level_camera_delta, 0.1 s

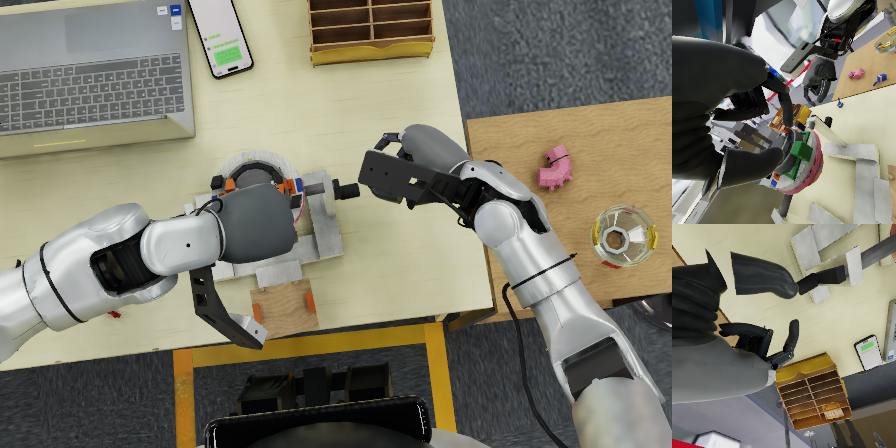R 57 1071 299, -72 69 -7, 9 20 98, 33, tips 69 91 121, 67 123 143, 46 91 76, 21 106 83, 1 113 79. L -94 976 181, -6 94 34, -95 5 -30, 28, tips 59 -108 101, 56 -136 124, 32 -104 59, 13 -114 66, -8 -116 61. Camera 1233, 0 98 20, 100 0 0

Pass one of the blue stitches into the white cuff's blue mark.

R548540488502526490505t500500501m500500500 L500500500500500500503t500500500i500500500
